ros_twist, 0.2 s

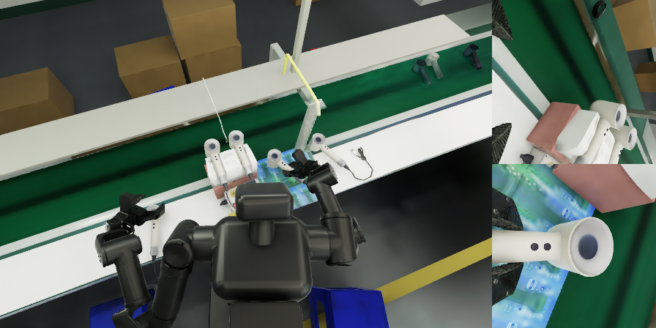R 508 -181 73, 46 47 -76, 74 -68 2, 38. L 269 445 267, 75 -30 -59, -38 -93 -1, 95. Camera -155 32 1355, 48 1 -88, -1 -100 -1

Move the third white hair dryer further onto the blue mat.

right_twist: {linear: {x: 0.045, y: 0.056, z: -0.043}, angular: {x: -0.05, y: -0.06, z: 0.00}}
right_gripper: {position: 0.000}
left_twist: {linear: {x: 0.000, y: 0.000, z: 0.000}, angular: {x: 0.00, y: 0.00, z: 0.00}}
left_gripper: {position: 0.095}
